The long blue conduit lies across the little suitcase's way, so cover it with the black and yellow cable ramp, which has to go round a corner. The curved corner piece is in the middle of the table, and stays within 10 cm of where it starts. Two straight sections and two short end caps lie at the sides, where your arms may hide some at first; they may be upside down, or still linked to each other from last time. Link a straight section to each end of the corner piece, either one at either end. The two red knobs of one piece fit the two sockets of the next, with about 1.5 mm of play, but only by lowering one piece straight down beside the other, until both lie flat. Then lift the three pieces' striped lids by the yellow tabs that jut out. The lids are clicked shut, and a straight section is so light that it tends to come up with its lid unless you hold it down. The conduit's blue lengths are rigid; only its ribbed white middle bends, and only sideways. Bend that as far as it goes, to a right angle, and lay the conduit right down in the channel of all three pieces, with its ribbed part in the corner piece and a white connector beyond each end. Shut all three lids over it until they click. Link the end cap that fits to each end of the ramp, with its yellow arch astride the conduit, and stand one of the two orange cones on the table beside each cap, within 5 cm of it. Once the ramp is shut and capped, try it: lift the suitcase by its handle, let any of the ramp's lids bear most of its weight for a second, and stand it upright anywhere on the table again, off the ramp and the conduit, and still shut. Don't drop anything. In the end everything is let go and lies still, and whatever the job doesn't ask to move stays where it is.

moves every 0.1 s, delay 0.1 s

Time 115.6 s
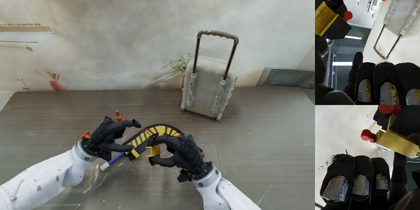C548 R493621315402494482513551415023e580617225 L480623329595519474533446578050e396598258

R488511506501498490490 L480511512503499511500
R488509505501498490490 L480510513503499510506
R483516507500497485490 L476516514504499514506e492485509
R488509505500497490490 L479511513503498511500e492486508
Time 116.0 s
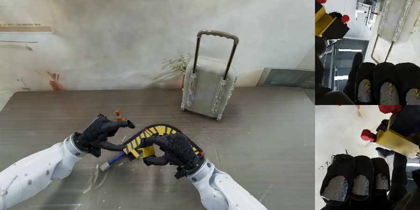C548 R486628318403514479526547416023e580617230 L471629334589538476542449576055e393594260

R488508506501498490490 L481511511504499511500
R483515507500497486490 L476516513504499515500
R487508505500498491490 L479510513503498511500
R487509506501498490490 L480510512504499511506
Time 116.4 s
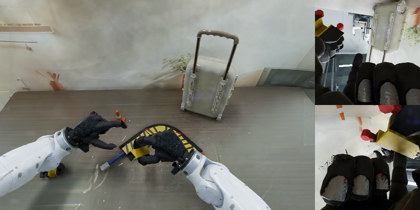C548 R482632320407528476535543416023e579617235 L463633338582553479549453574055e390590262

R482516507500497485490 L476516514504499515506
R486508506500498490490 L479510513503498511500
R487509506501498490490 L479510512503499511500
R483516508500497485490 L475515514504499515500
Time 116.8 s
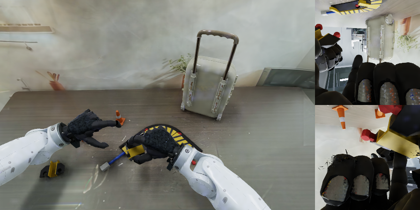C548 R476638323415545473544535418023e576617240 L456639341571567481557460571060e389587264

R486509505500497491490 L480509513504498510500
R486510505501498490490 L480510512504499510505
R483518507500497485490 L476515514504499515505e499490510
R486508505500497491490 L481509513503498510500e499490508
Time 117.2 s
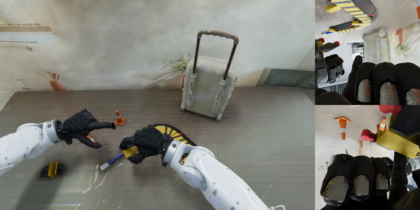C548 R469644326426560470553525419023e573617246 L447645347558580486563467570064e389585266

R487510507500498490490 L480510511503499510500
R483518508500498484490 L475516514504499515500
R485508505501498490490 L481509512504499511500
R487510505500497490490 L482508512504499510500
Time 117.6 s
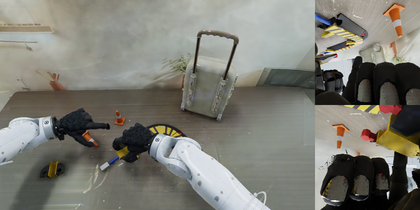C548 R464648328437571469559517421023e566617253 L439650351544589490567474569064e389582268

R485518508500497486490 L477514514504499514500
R485509506500498490490 L481509512503499510500
R488511505500498490490 L487506509502499507500
R488514506500498489490 L487507508503499507500
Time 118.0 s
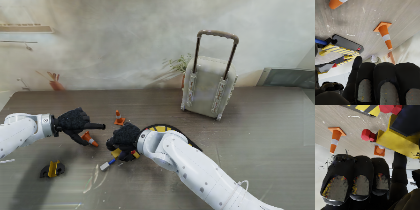C548 R459655331451581466563506423023e560615260 L432654354530595493570482569064e390581270

R487512505500498490490 L488506508503500507500
R492512504500498493490 L493503505501500504500
R495511503500499496490 L498500504
R497510501500499497490 L498500502
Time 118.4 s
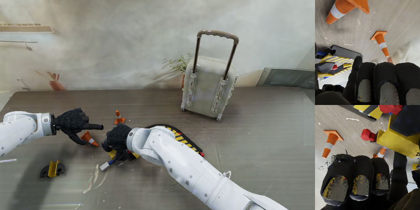C548 R455659333461585465565499424023e554613264 L429656356524597495572485568064e391581271

R497508500500499497490 L498499502
R497507501 L499499502
R498504501 L499499502
R499505500
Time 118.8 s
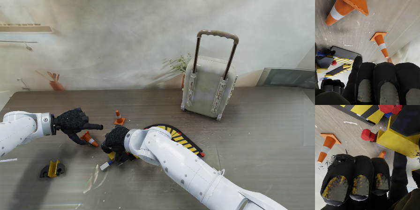C548 R454662333463586465565497424023e552613265 L429656356524597495572485568064e391581271

R499506500
R499505500
R500502500
hold
